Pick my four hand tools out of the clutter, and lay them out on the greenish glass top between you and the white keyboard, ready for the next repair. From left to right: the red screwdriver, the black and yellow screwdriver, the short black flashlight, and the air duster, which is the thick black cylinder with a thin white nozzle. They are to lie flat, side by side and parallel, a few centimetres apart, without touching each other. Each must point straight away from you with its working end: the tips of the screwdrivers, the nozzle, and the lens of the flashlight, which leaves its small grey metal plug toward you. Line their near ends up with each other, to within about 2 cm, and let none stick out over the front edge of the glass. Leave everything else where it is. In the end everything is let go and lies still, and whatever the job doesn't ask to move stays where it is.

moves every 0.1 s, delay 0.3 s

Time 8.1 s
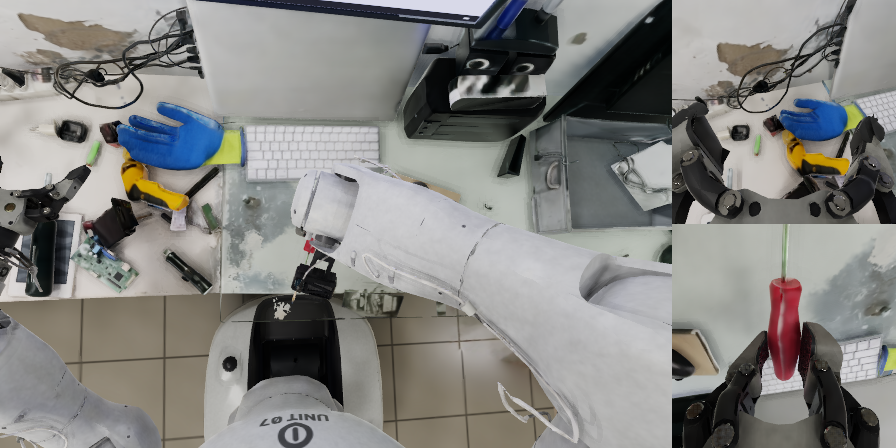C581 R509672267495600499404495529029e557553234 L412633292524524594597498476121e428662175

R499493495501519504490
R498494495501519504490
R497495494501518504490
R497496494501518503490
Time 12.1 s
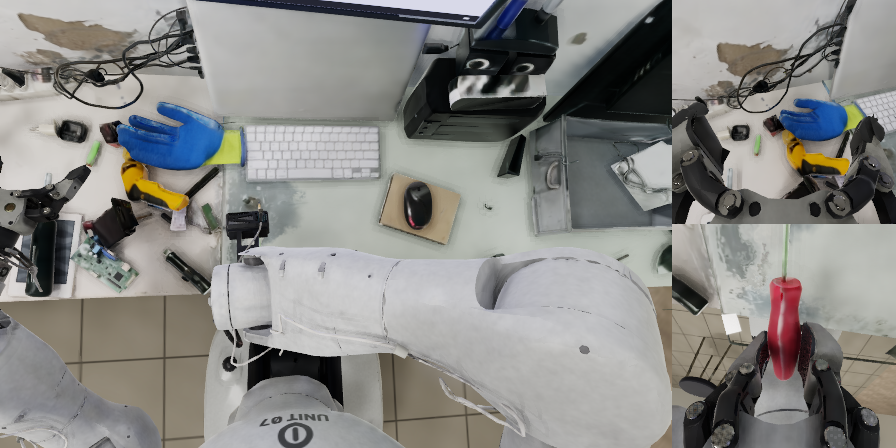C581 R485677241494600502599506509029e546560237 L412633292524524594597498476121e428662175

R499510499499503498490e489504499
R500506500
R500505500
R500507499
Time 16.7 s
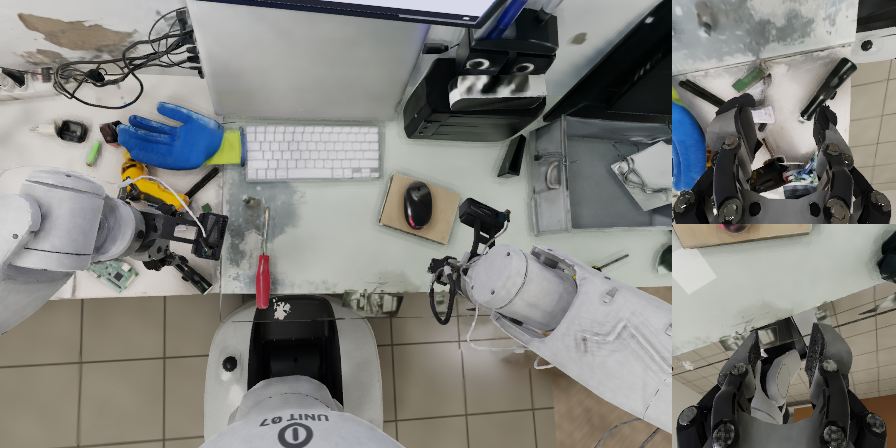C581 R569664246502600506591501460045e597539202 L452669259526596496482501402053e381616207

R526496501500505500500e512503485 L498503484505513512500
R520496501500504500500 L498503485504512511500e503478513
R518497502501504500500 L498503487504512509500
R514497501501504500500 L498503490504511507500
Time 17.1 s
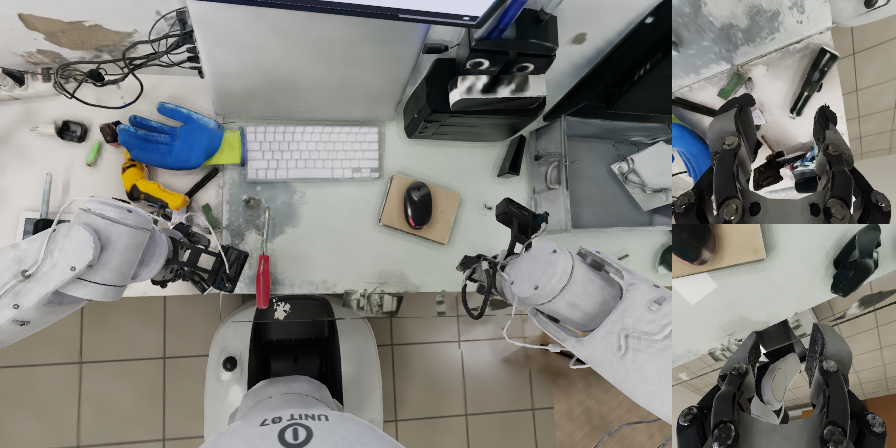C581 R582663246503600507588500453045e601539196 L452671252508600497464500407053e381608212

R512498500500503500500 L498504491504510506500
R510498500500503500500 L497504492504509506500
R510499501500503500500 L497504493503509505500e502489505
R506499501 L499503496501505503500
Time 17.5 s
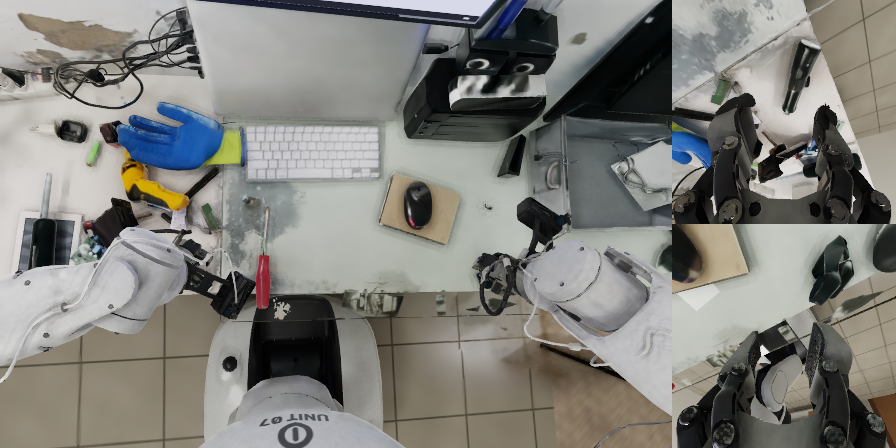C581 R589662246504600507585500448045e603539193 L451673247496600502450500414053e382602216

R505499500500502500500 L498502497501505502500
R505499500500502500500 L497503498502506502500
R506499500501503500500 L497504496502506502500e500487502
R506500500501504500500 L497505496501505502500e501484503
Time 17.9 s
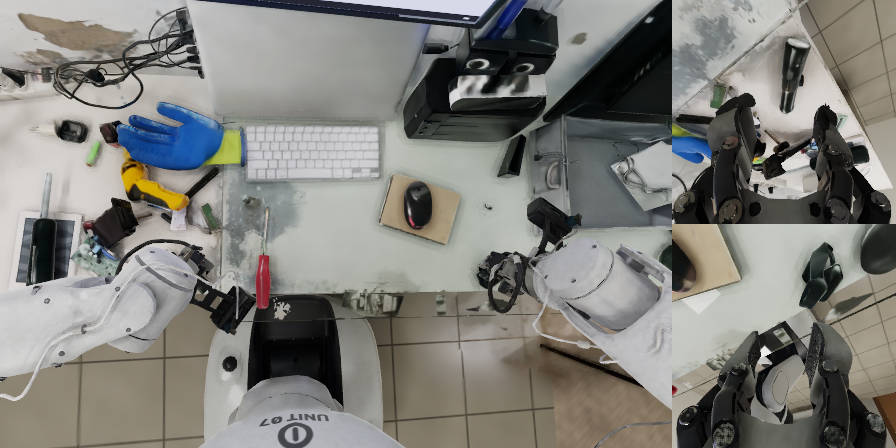C581 R592662247504600507584500445045e603540192 L451674245491599507442500419053e383599218

R506501500500505500500 L495503499502506502500
R503501500500504500500 L497503499501504501500
L499502498
Le502493503
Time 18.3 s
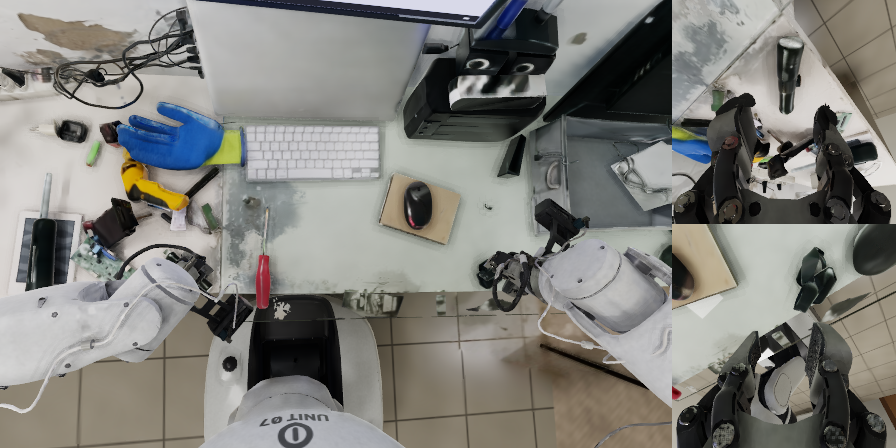C581 R594662247505600507581500441045e604540191 L449676244489599510435501424053e383596218

Le502492503
hold
hold
hold
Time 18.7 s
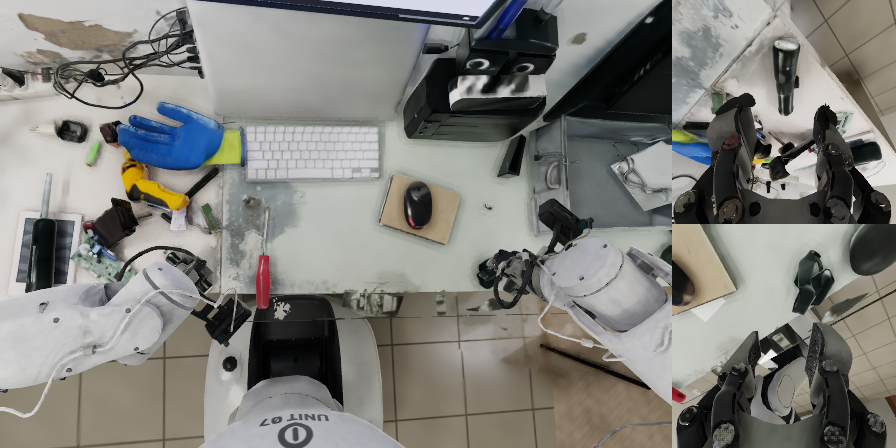C581 R595662247506600508580500439045e604540191 L449677244489599510433500425053e383595218

hold
hold
hold
hold
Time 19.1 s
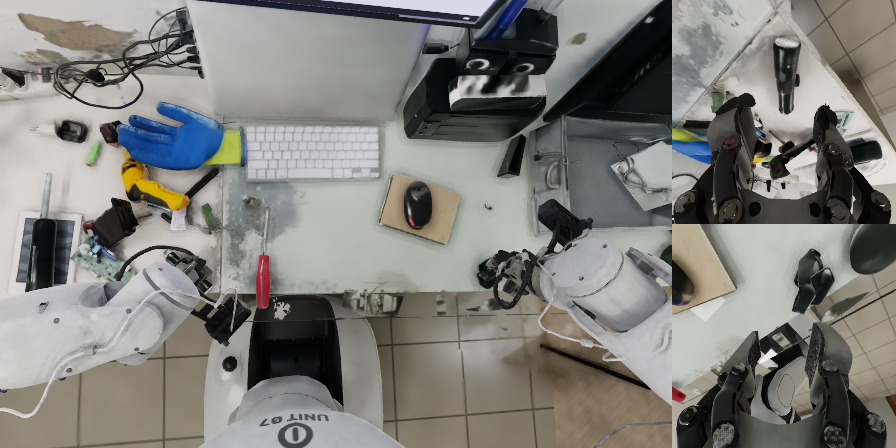C581 R595662247505600507579500439045e604540191 L449677244489599510433500425053e383595218

hold
L499504500
L499509500
L497520499499500500495
L496528500499500500495e504502504
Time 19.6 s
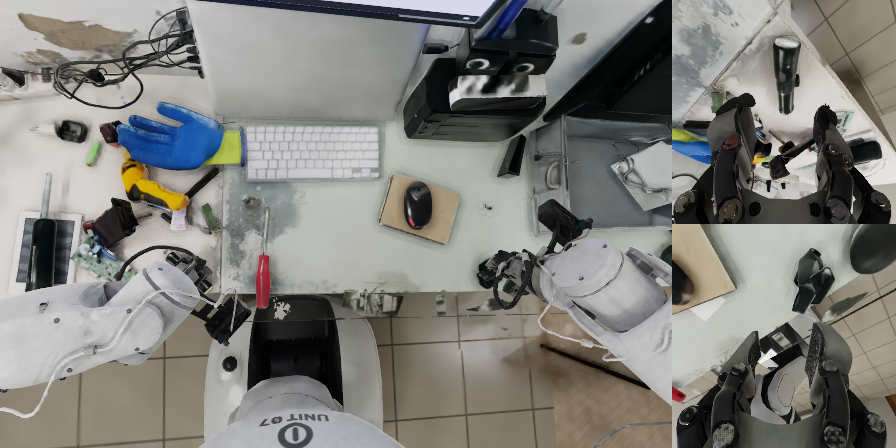C581 R595662247505600507579500439045e604540191 L449677244489599511433501425053e383595218

L495528498498500501495e505499506
L495522500
L497514500
L498510498
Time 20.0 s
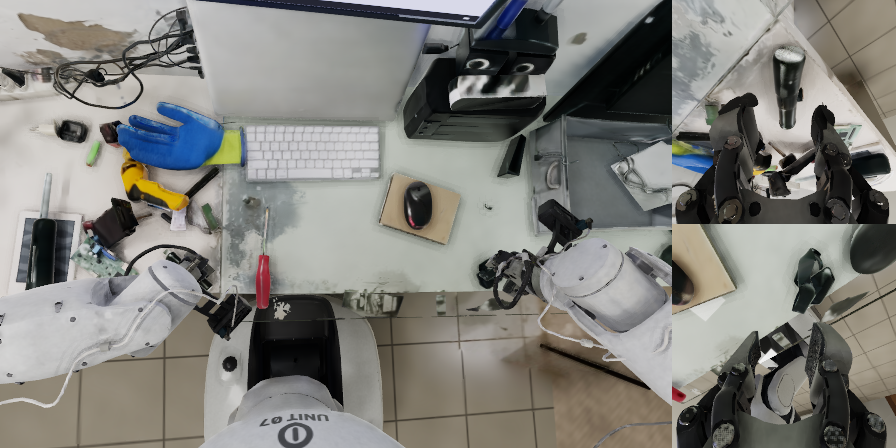C581 R595662247505600507579500439045e604540191 L448685245489599511433501425048e383596219

L499504499500500500460e503493504
L500502498500500500460e503491504
L499499500500501500467
L500500500500501500478
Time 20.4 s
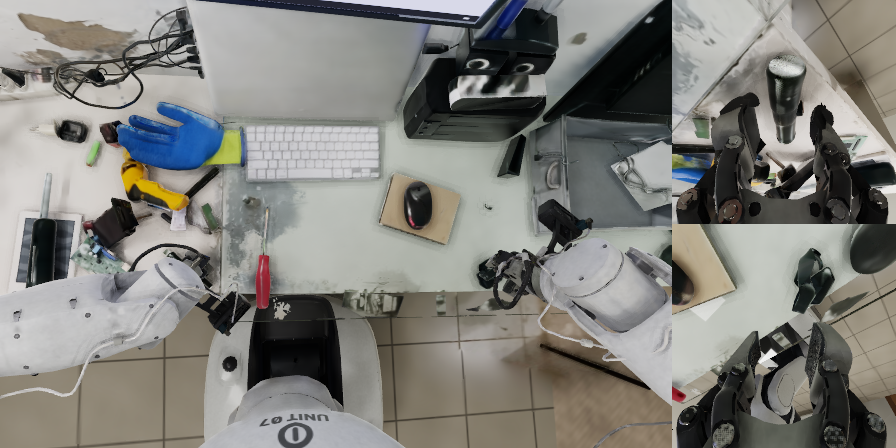C581 R595662247505600507579500439045e604540191 L447690245488599510433500425040e384597220

L500500500500500500478
L500500500500500500478
L501495499
L501490499
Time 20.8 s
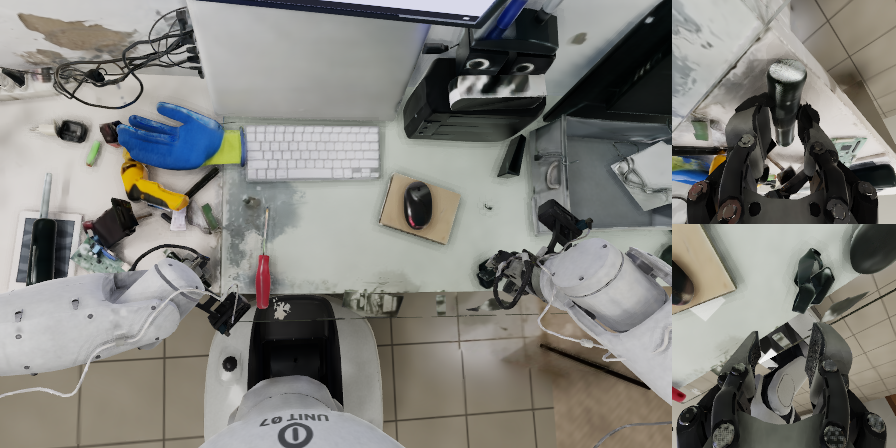C581 R595662247505600507579500439045e604540191 L447690245488599511433500426022e385595221

L502481499
L503475499e501476502
L504471499e503472502
L503470500
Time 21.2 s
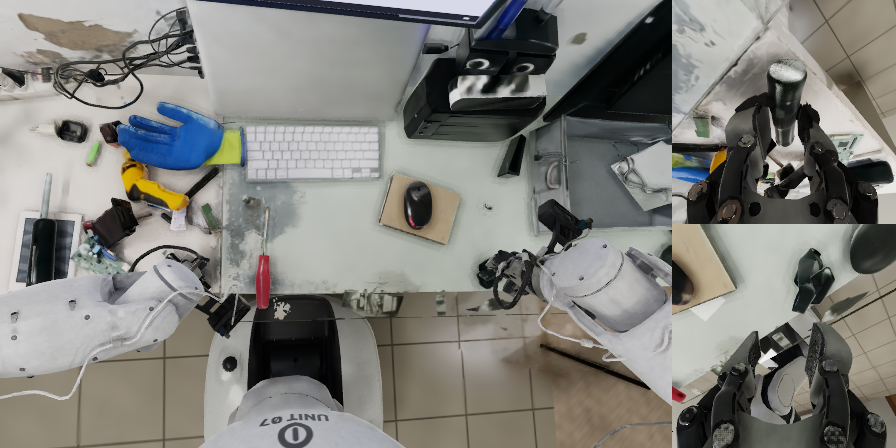C581 R595662247505600507579500439045e604540191 L447688244488599510433500425022e385593221

L502482501
L501493503
hold
hold
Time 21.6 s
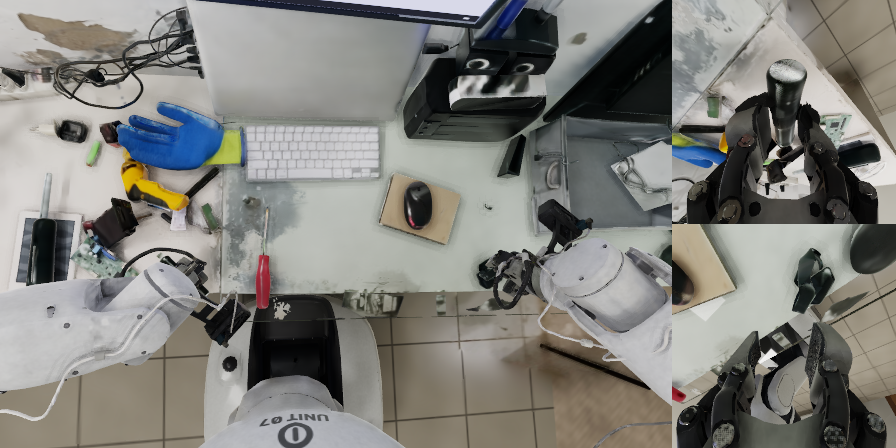C581 R595662247505600507579500439045e604540191 L449677243488599510433500425022e385585221

hold
L503496501500494501490
L505492501500488502490
L509488504501484503490
L511487505501482503490e526474519
L513487506500482503490e530471519
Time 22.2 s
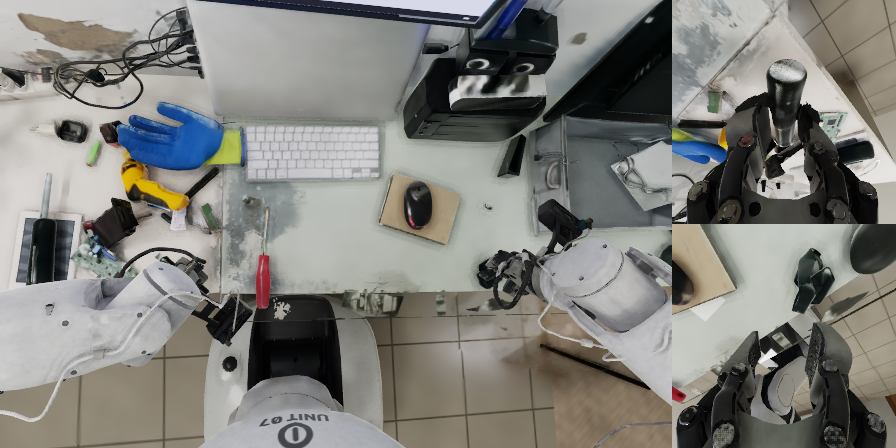C581 R595662247505600507579500439045e604540191 L449676243487599509438499422022e387583223

L512487507500482504490
L514488507501481504490
L517489505500481504490
L520490504499482503490e534478512
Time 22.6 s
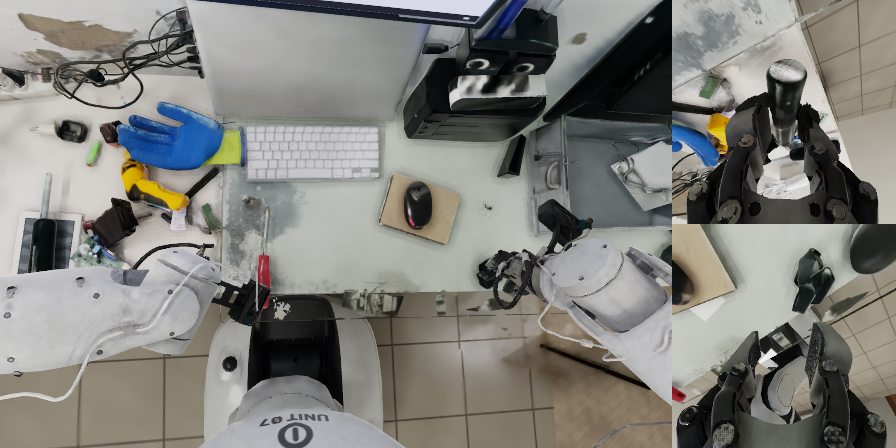C581 R595662247505600507579500439045e604540191 L454671243481598503461495408022e396575229

L522491505499482503490e536476510
L522491507500481504490
L525493505500481503490
L528494503499481502490
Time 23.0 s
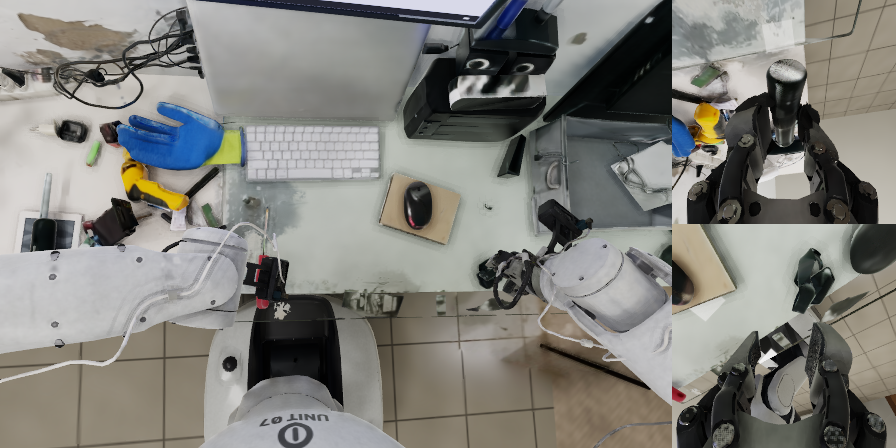C581 R595662247505600507579500439045e604540191 L461667244477597495488492401022e407570235

L528496502498481502490e534489506
L529497502498481502490e536487504
L528496505500481503490
L530499502500481501490
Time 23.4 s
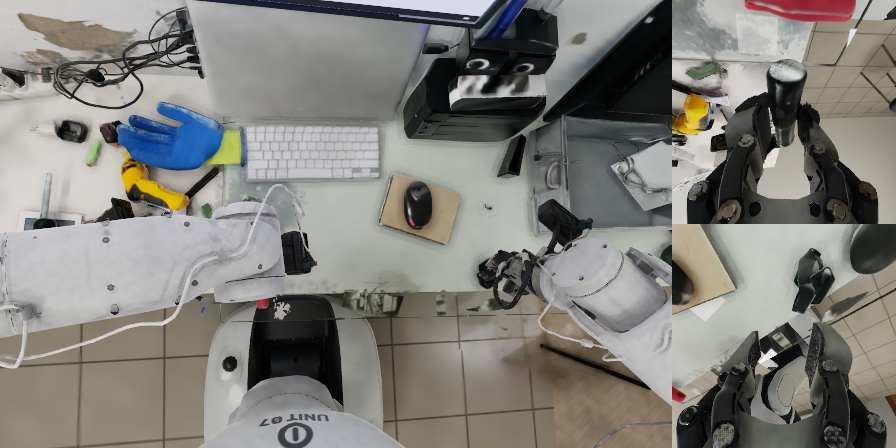C581 R595662247505600507579500439045e604540191 L471664245476596485516489402022e419567239

L532501500500481500490
L532503499500481500490e526500502
L533504499500481500490e526499501
L530506500501481500490
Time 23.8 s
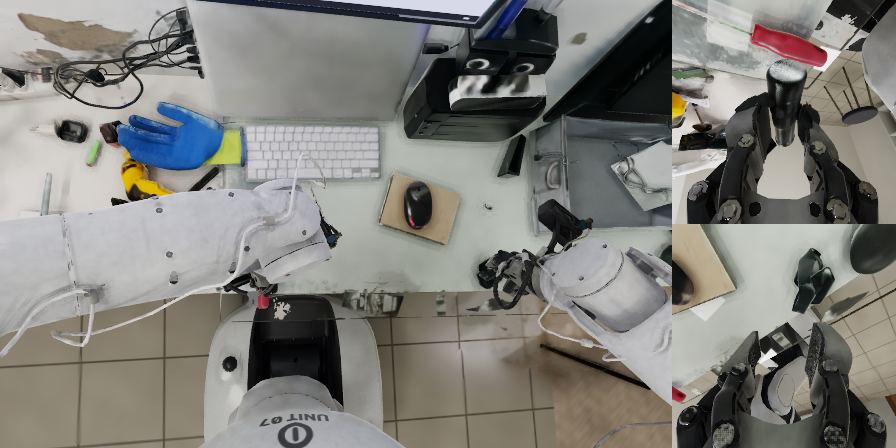C581 R595662247505600507579500439045e604540191 L483663245479595478543489410022e431565241

L531507499501480499490
L531509497501481499490
L531510497501481499490
L527512497501481499490
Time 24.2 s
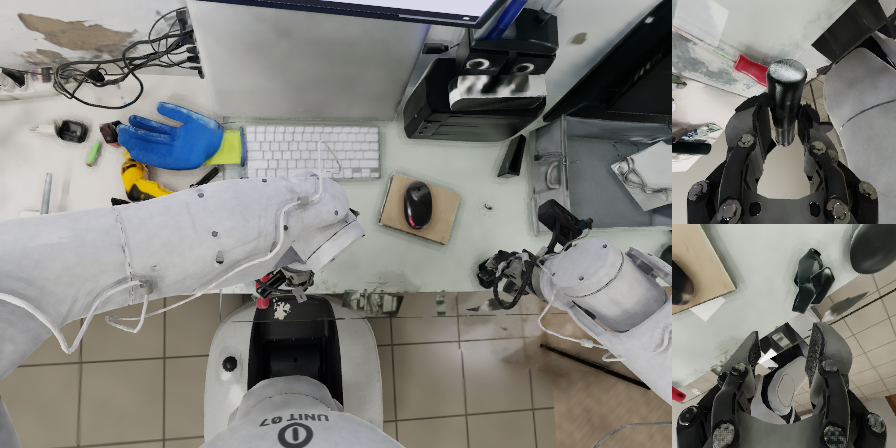C581 R595662247505600507579500439045e604540191 L496664245486595473566488426022e439566242

L524514497502481499490
L519516497502481500490
L515517497502481500490
L509518498503482500490
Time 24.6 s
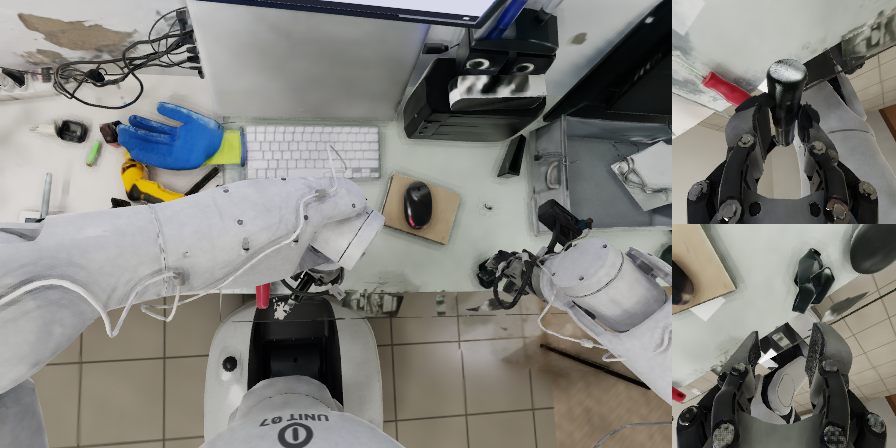C581 R595662247505600507579500439045e604540191 L508668244495596473584489448022e443572244

L505518498503483501490e496513503
L502517497502485501490e498510502
L499517499503487502490
L497516498502489502490
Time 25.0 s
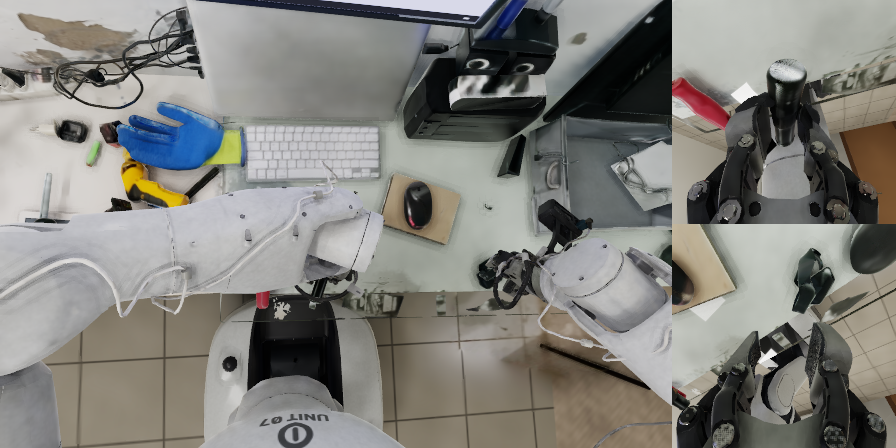C581 R595662247505600507579500439045e604540191 L514675244502597477596491472022e442579245

L499514497501491502490
L498512499501493503490e509495499
L497510501502495503490
L498506503502497501490
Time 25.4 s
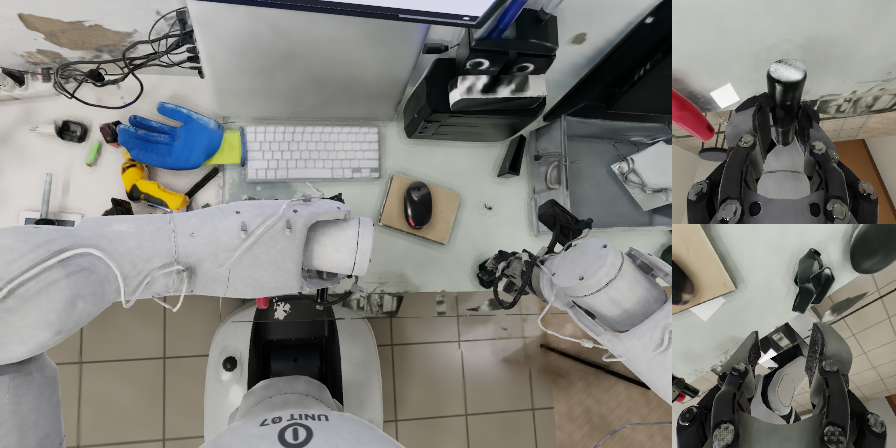C581 R595662247505600507579500439045e604540191 L514681244505598481599493490022e441583246

L498506500500497502490
L499507499500497502490e513489497
L499507501501498502490e515486496
L497506504503498503490
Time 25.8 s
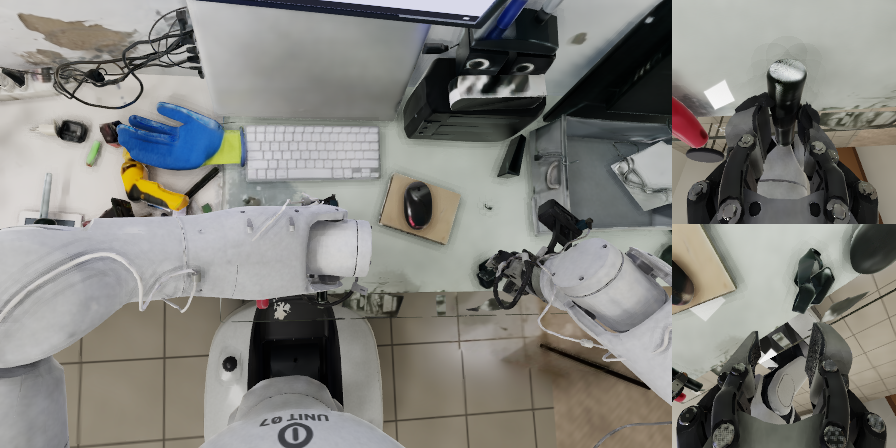C581 R595662247505600507579500439045e604540191 L513684244503598483600496497022e443582246

L497507503502498503490
L499505500e514490496
L499503499e512489496
L498501502
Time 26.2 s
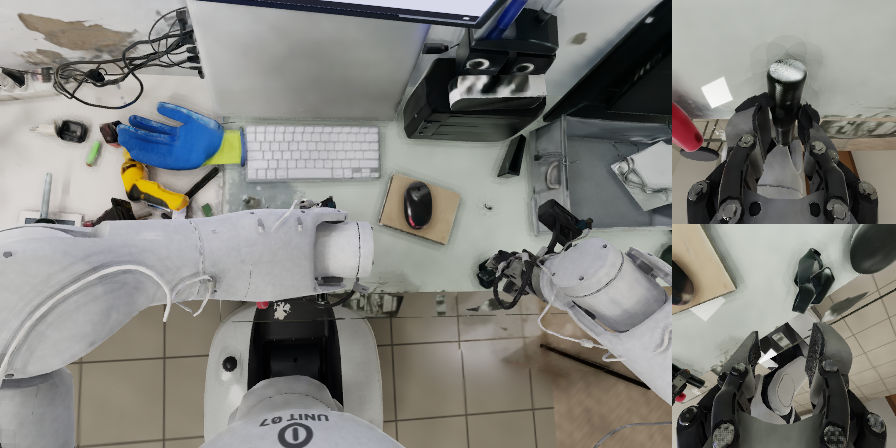C581 R595662247505600507579500439045e604540191 L513686244501599484600499500022e448579245

L498501502
hold
hold
R510501499500502500500 L499501500500500500519
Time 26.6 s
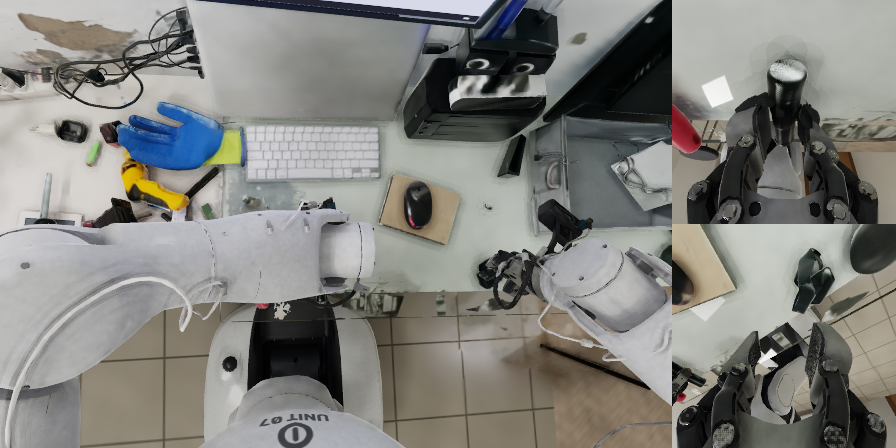C581 R595662247505600507579500439045e604540191 L513687244500599484600500501022e451577244

R519502498499504501500 L499501500500500500519
R526503498500506501500 L498489501500500500517e506480494
R528503499500507501500 L498476500e505468491
R529504498500508501500 L492468504503500500500
R529503498500507500500 L488468503
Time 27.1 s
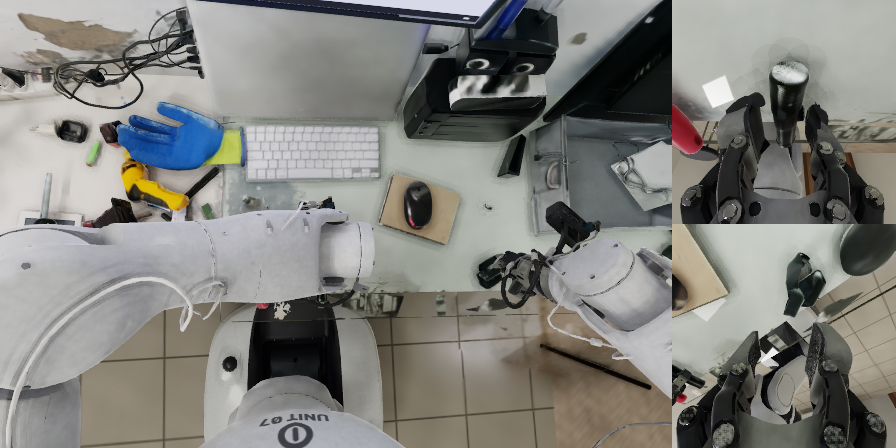C581 R600663246505600506577500437045e605540191 L513687244500599484600500501039e450575244

R529504497500507501500 L481471503502500499500e487465488
R529504498500507501500e510508494 L476475504e487463485
R529504497500507501500e511508494 L468481506503500500500
R528503498501507501500 L467486505503500500500
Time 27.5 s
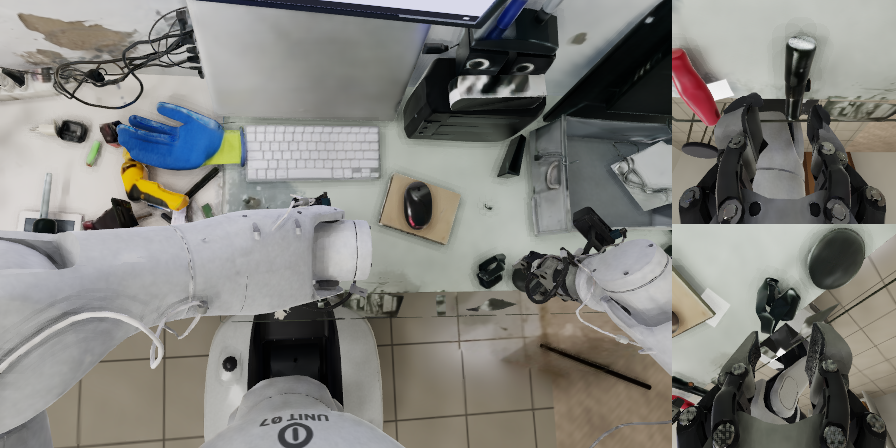C581 R610664245504600505571501429045e607542190 L509676244501599485600499501041e448564240

R529503498501507501505 L466491502e481479488
R529504497500507501505 L466493502501500500500e482479487
R529504497500507501500 L464494503503500500500
R529505497500506501500 L465495502
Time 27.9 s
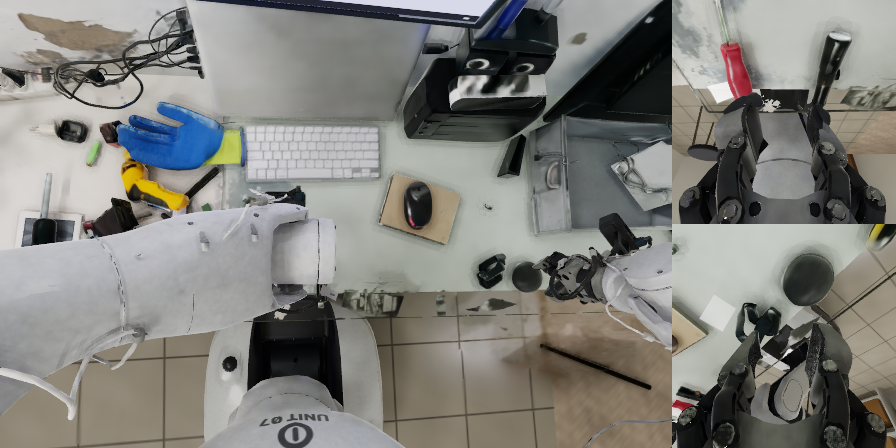C581 R621666244502600505564503423045e611545188 L498669246502599488600498501041e440553235

R529505496500506501500 L465495501501499500500
R529506496500507501500 L466495502501499500500
R529506496499507501500 L466494501502500500500
R528505497499506501500 L466494501
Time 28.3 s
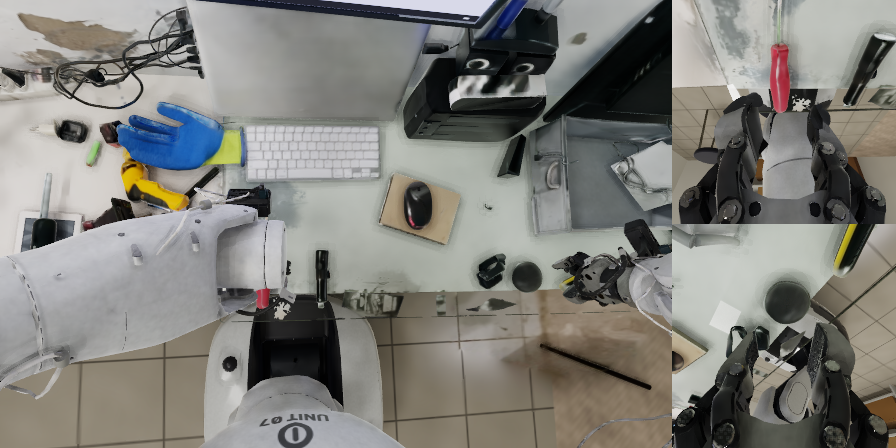C581 R632667243501600506556504417049e614548188 L483667247502600491600498500041e432547231

R526504497500505500500e510512498 L466494501501499499500
R524504497500505500500e510512496 L466494502
R519504498501504501500 L467494501501499499500
R518503499501503500500 L469495502502500500500
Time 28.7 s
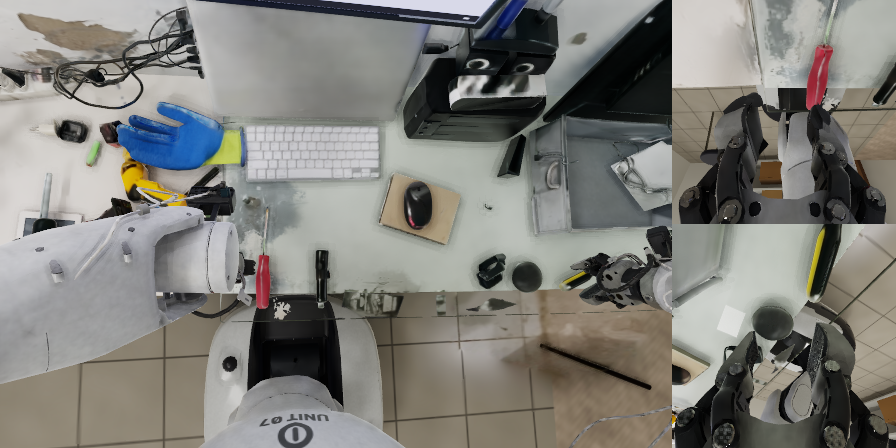C581 R643669242500600505549504413049e617552189 L470665248502600494600498500041e422543225

R515503498500503500500 L474495501
R514503498 L478496501501499499500e478501487
R512503498500502500500 L482496501e479502488
R510504498 L484497500
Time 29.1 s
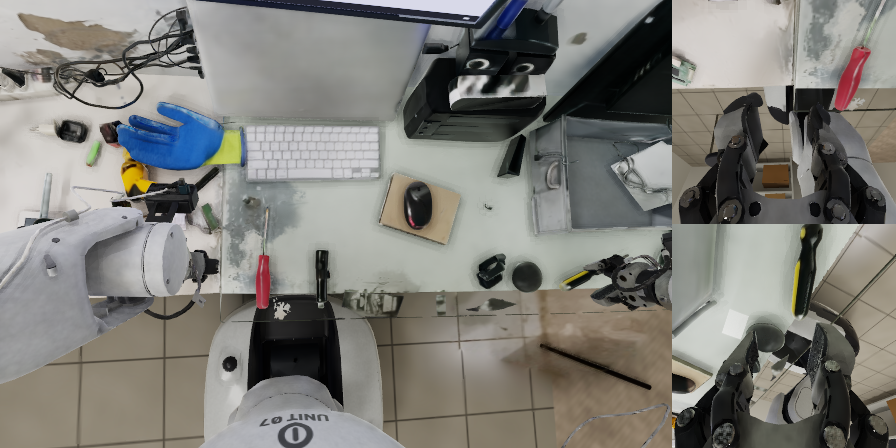C581 R651671242499600506544506410049e620556188 L456663248502600496600498500041e413541219

R508504498500502501500 L487497500501500500500
R508503498 L489497500
R508503498 L491497500501500499500
R507504498500501500500 L492497501
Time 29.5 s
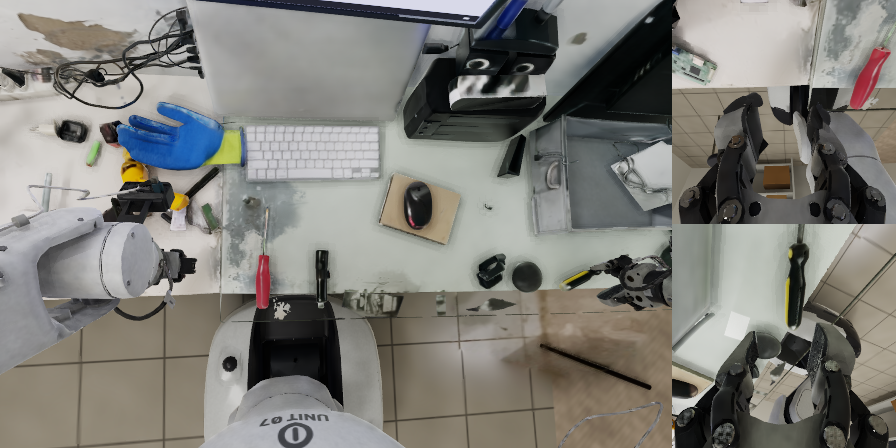C581 R655672241499600506542506409049e621558189 L449662249502600497600498501041e407541215

R504503499 L496498500
R504502499 L497498500
R505503499 L496498499501500500500
R505503499500501500500 L495498500
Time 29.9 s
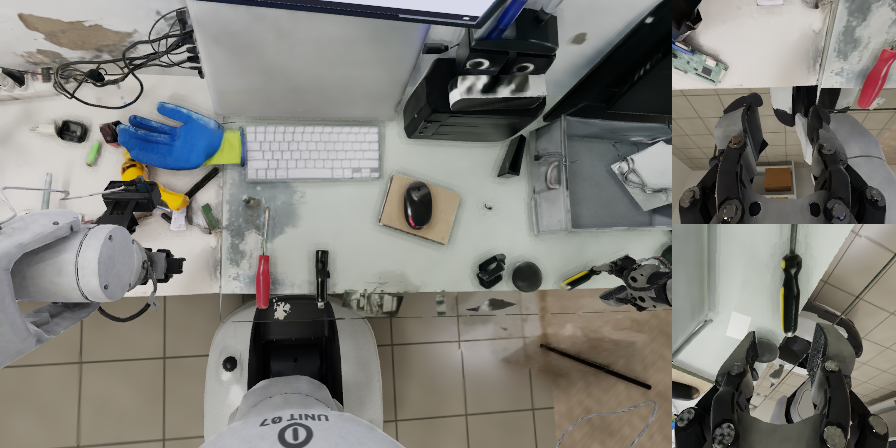C581 R657673241498600506540507409049e622560189 L445661249503600498600497501041e404541212

R504503499 L495498500
R504503499 L495498500501499499500
R503502499 L497498500e492502495
R502501500
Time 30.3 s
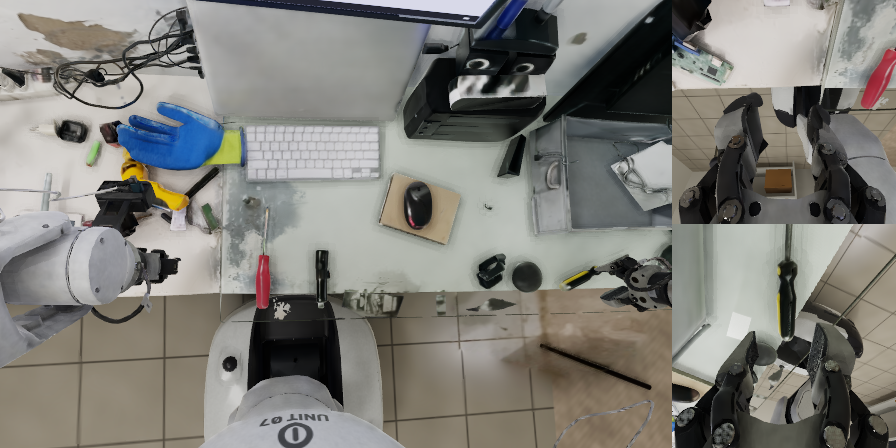C581 R659674240498600506539507408049e623561189 L443660249502600499600498501041e403540210

hold
hold
hold
R501505500
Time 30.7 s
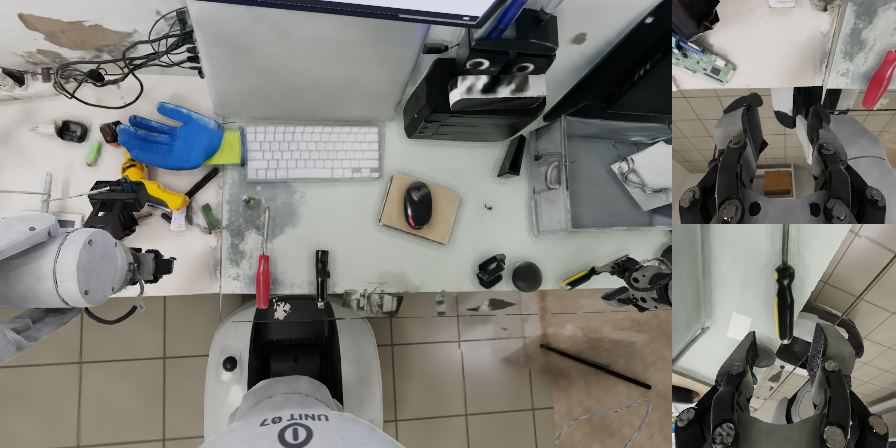C581 R660674240498600506539507408049e623562189 L442660249503600500600497502041e401540209

R501510501
R501519502
R502526503
R501527501499500500494
R501524501499500500494
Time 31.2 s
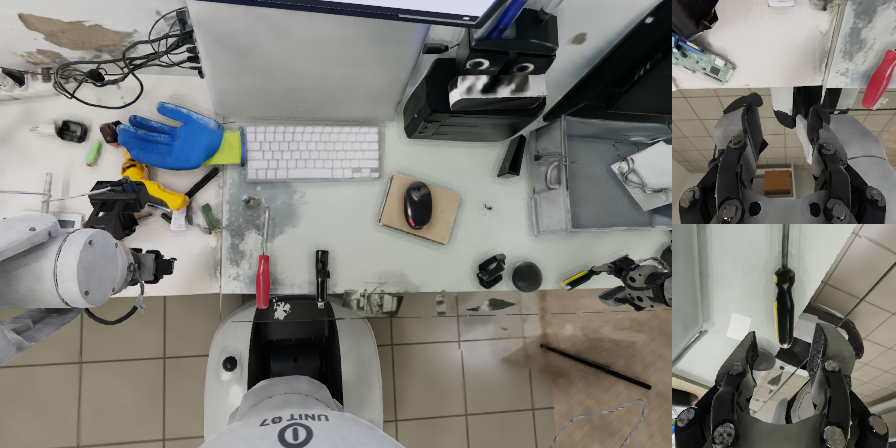C581 R660677241498600506539507408049e624564190 L442660249503600500600497501041e401541209

R501515501
R501509500
R501503501500500500460
R501501500500500500460
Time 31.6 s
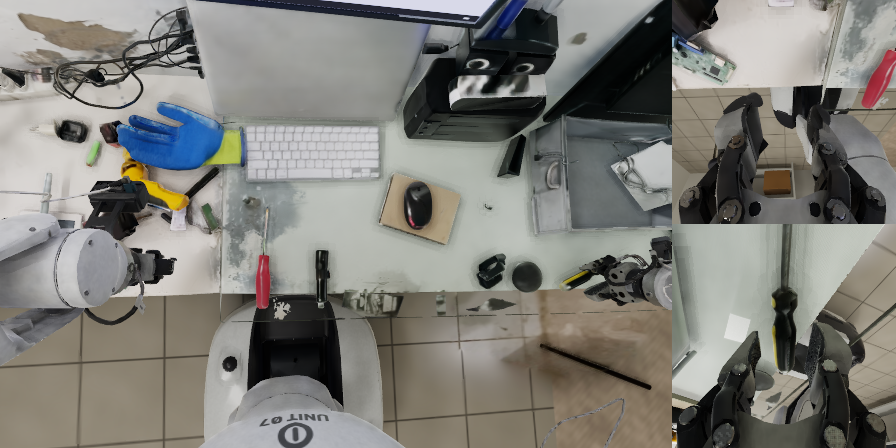C581 R660687242498600506539506408044e627570191 L442660249503600500600497502041e401541209

R501500500500500500469
R501500500500500500481
R500500500500500500481
R500500500500500500481
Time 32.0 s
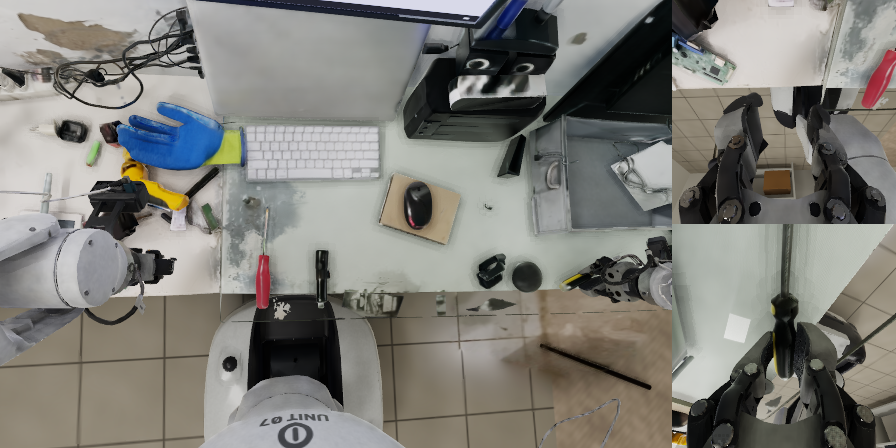C581 R660688242497600506539506408019e627572192 L442660249503600500600497502041e401541209

R500495499
R500490499
R501480500
R501474501
R502470500
R501470500
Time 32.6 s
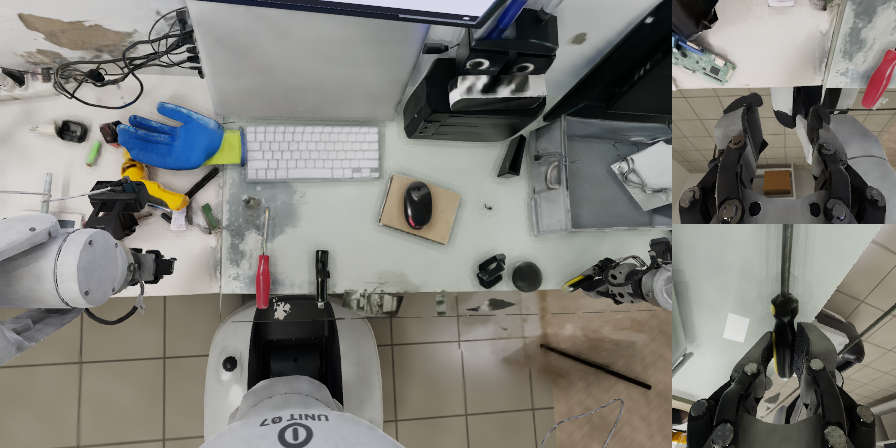C581 R660686241497600505539506408019e627570191 L442660249503600500600497502041e401541209

R501481500e496490492
R500493501e500498494
hold
hold
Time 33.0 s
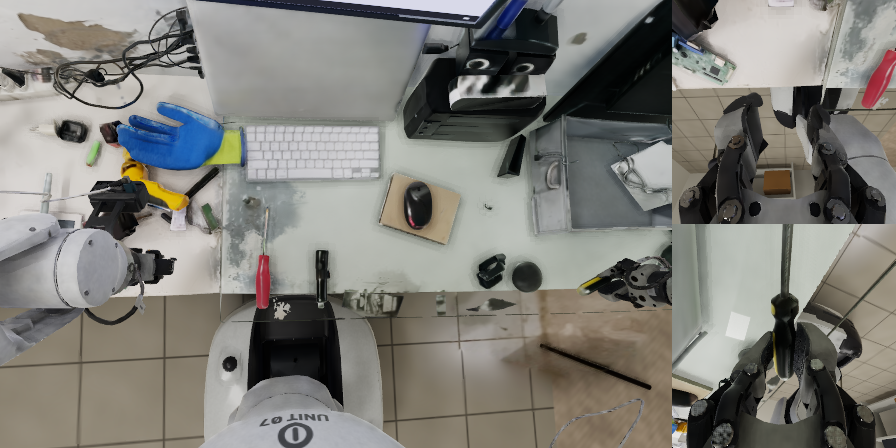C581 R661675241497600505539506408019e624563190 L442660249503600500600497502041e401541209

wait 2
R489494499500496500490
R477488497500492500490
R470485497500490500490
R468486497500490499490
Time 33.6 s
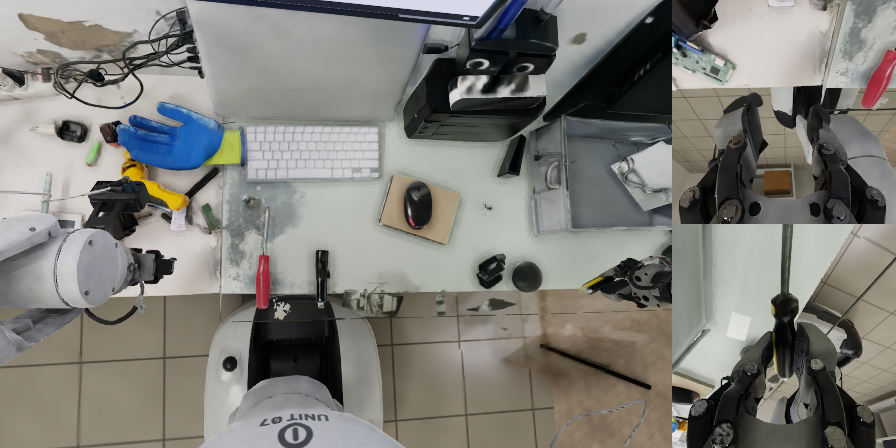C581 R660674241497600505540506409019e623562189 L442660249503600500600497502041e401541209

R466488497500490499490
R465489497500490500490
R464492497500491500490
R464494497500491500490e492489488
